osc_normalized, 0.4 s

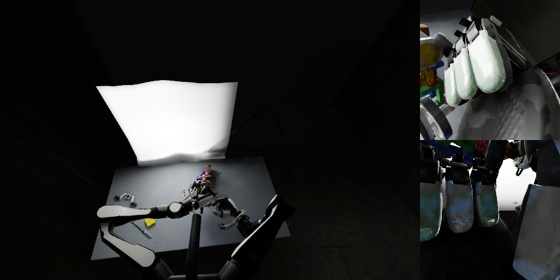R 265 -80 187, 9 73 67, -96 -13 27, 26, tips 44 96 65, 48 48 73, 19 76 -1, 32 72 -13, 47 73 -29. L 378 -24 277, 91 0 -42, -5 -99 -11, 30, tips 14 -99 66, 19 -45 73, 9 -76 -4, 27 -74 -14, 44 -77 -30. Camera -43 -41 1200, 63 -2 -78, -2 -100 1

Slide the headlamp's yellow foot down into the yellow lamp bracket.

[0.000, 0.000, 0.000, 0.000, 0.000, 0.000, 0.35, 0.000, 0.000, 0.000, 0.000, 0.000, 0.000, 0.000, 0.000, 0.000, 0.000, 0.000, 0.000, 0.000, 0.000, 0.000, -0.003, 0.003, -0.007, 0.000, 0.004, 0.001, 1.00, 0.000, 0.000, 0.000, 0.000, 0.000, 0.000, 0.000, 0.000, 0.000, 0.000, 0.000, 0.000, 0.000, 0.000, 0.000]
